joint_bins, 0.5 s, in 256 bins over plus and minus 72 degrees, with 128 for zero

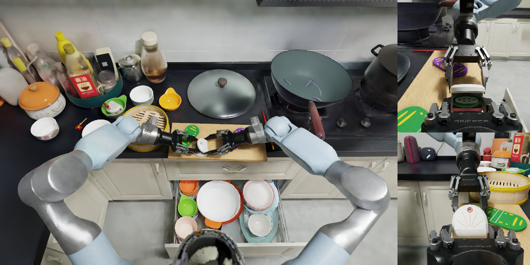R joints -121 -48 79 80 95 9 -59, 528 -10 50, -4 93 -36, 100 4 0, 66. L joints 102 64 -48 -85 -116 -19 59, 528 17 50, 4 -89 -46, -100 -4 0, 50. Camera 2 18 891, 58 0 -82, 0 -100 0

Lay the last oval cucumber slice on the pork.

128 128 128 128 128 128 128 60 129 127 126 128 129 129 127 161
